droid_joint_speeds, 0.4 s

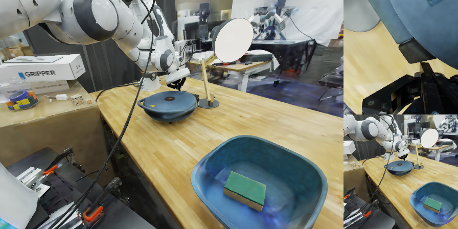R joints 7 70 -3 -57 -2 151 -38, 867 74 84, 41 -2 -91, -64 71 -30, 0. Camera 65 -417 423, 72 51 -48, 55 -84 -6

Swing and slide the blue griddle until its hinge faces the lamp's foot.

[0.01, 0.00, -0.04, -0.01, 0.00, 0.00, 0.08, 0.99]
